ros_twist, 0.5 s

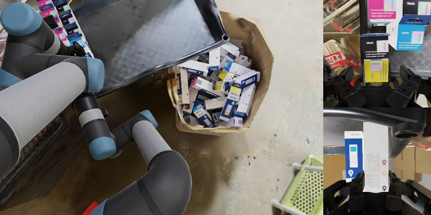R 612 390 102, 84 52 -18, -53 85 1, 39. L 627 399 161, -1 -1 -100, 53 -85 0, 85. Camera 372 62 964, 19 2 -98, 12 -99 0

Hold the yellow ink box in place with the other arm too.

right_twist: {linear: {x: 0.001, y: 0.000, z: -0.004}, angular: {x: 0.01, y: 0.00, z: 0.00}}
right_gripper: {position: 0.020}
left_twist: {linear: {x: 0.002, y: 0.000, z: -0.004}, angular: {x: 0.00, y: 0.00, z: 0.00}}
left_gripper: {position: 0.045}
